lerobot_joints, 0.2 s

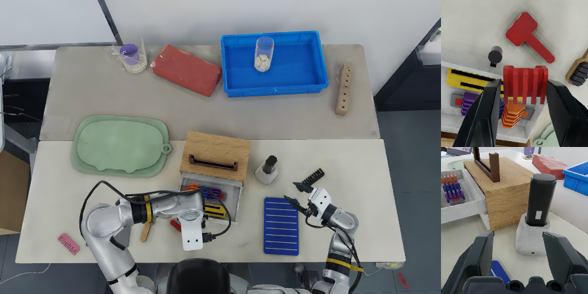R joints -4 -59 -11 16 44 1 71, 287 -238 121, 58 78 -25, 80 -59 0, 43. L joints -116 51 -97 -20 -24 -8 -77, 193 44 143, -8 5 -100, -13 99 6, 35. Camera 56 -44 1085, 35 1 -94, 1 -100 -1
{"right_j1.pos": -3.7, "right_j2.pos": -59.1, "right_j3.pos": -11.3, "right_j4.pos": 15.7, "right_j5.pos": 43.7, "right_j6.pos": 0.8, "right_j7.pos": 71.3, "right_grip.pos": 52, "left_j1.pos": -116.4, "left_j2.pos": 51.1, "left_j3.pos": -96.8, "left_j4.pos": -20.3, "left_j5.pos": -24.0, "left_j6.pos": -8.0, "left_j7.pos": -76.7, "left_grip.pos": 43}

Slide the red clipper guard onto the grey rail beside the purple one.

{"right_j1.pos": -3.1, "right_j2.pos": -59.3, "right_j3.pos": -11.2, "right_j4.pos": 15.1, "right_j5.pos": 44.0, "right_j6.pos": 1.1, "right_j7.pos": 71.1, "right_grip.pos": 51, "left_j1.pos": -118.1, "left_j2.pos": 41.8, "left_j3.pos": -95.8, "left_j4.pos": -11.0, "left_j5.pos": -29.7, "left_j6.pos": 4.7, "left_j7.pos": -75.8, "left_grip.pos": 0}
